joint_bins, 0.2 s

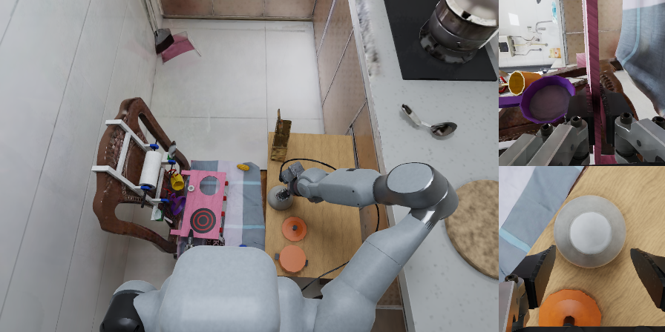R joints 51 55 -124 105 119 -19 12, 456 -164 216, 21 16 -96, 60 -80 0, 68. L joints 96 -73 -6 -77 66 19 -55, 297 211 124, 100 7 0, 0 0 -100, 6. Camera 28 -34 1420, 41 2 -91, 5 -100 1

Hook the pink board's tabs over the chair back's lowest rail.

128 128 128 128 128 128 128 174 127 130 129 129 121 130 126 0
